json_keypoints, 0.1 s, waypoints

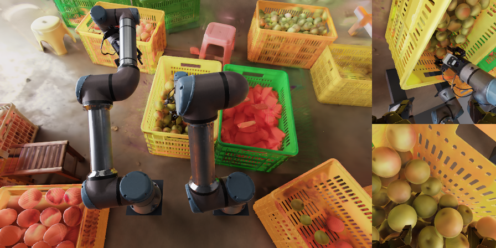R 455 40 234, -33 1 -94, -50 85 19, 81. L 627 286 498, -67 -55 -49, 36 -82 44, 87. Camera -187 24 1305, 51 -1 -86, 0 -100 2
{"right": {"points": [495.1, 38.7, 347.4, 480.3, -3.0, 225.0, 429.8, 82.6, 243.7]}, "left": {"points": [708.0, 352.7, 556.9, 646.4, 242.3, 521.4, 608.2, 330.5, 474.5]}}

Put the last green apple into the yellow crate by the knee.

{"right": {"points": [477.8, 79.8, 287.1, 466.6, 38.3, 164.3, 407.3, 117.2, 184.3]}, "left": {"points": [708.3, 352.2, 557.6, 646.6, 241.7, 522.0, 608.2, 330.6, 475.1]}}
